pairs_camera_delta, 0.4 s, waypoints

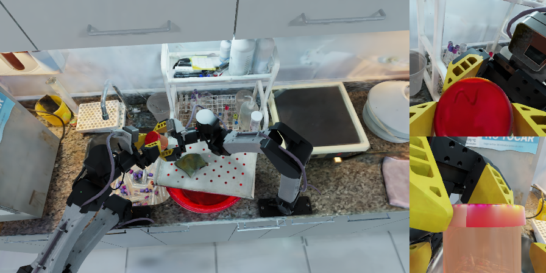R -158 21 828, -97 21 -9, -23 -89 39, 81. L -177 13 797, 62 -56 55, 78 34 -53, 57. Camera 967, -2 -48 -88

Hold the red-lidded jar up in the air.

R: position x=-1 y=-1 z=+0 rotation rx=+0.1 ry=+0.1 rz=+0.3 grip=-51 | L: grip=-17
